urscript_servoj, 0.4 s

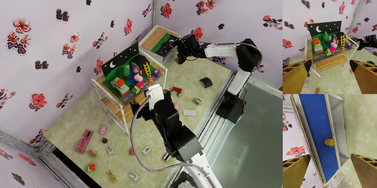R joints -8 95 58 -3 3 94, 456 -377 129, 75 -16 -64, -62 16 -77, 93. L joints -22 66 88 -42 10 3, 308 154 426, 80 -49 -34, -52 -85 1, 93. Camera 119 448 1024, 31 -42 -86, -81 -59 0
servoj([-0.1387, 1.6585, 1.0173, -0.0478, 0.0491, 1.6357]) # right
rq_move(0) # right
servoj([-0.3830, 1.1490, 1.5391, -0.7343, 0.1813, 0.0592]) # left
rq_move(0) # left

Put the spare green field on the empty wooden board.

servoj([-0.1418, 1.6536, 1.0139, -0.0514, 0.0428, 1.6332]) # right
